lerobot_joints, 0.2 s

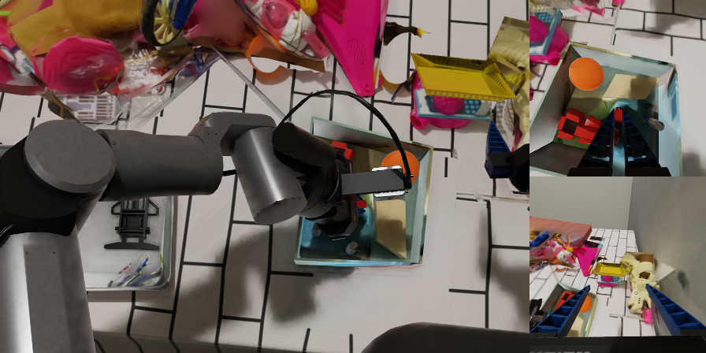R joints -5 -16 -4 -137 165 -78 93, 438 -230 236, 80 10 -59, 13 -99 1, 101. L joints -76 37 -98 -85 87 23 108, 364 -35 43, 9 -54 -84, -99 -17 0, 11. Camera 125 85 1005, 27 3 -96, 10 -100 0
{"right_j1.pos": -4.9, "right_j2.pos": -15.9, "right_j3.pos": -4.4, "right_j4.pos": -137.0, "right_j5.pos": 164.8, "right_j6.pos": -77.7, "right_j7.pos": 92.9, "right_grip.pos": 100, "left_j1.pos": -75.6, "left_j2.pos": 36.9, "left_j3.pos": -98.0, "left_j4.pos": -85.2, "left_j5.pos": 87.3, "left_j6.pos": 22.7, "left_j7.pos": 108.4, "left_grip.pos": 11}

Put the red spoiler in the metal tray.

{"right_j1.pos": -4.9, "right_j2.pos": -15.9, "right_j3.pos": -4.4, "right_j4.pos": -137.0, "right_j5.pos": 164.8, "right_j6.pos": -77.7, "right_j7.pos": 92.9, "right_grip.pos": 100, "left_j1.pos": -75.5, "left_j2.pos": 36.9, "left_j3.pos": -97.7, "left_j4.pos": -84.8, "left_j5.pos": 88.8, "left_j6.pos": 23.2, "left_j7.pos": 110.5, "left_grip.pos": 0}
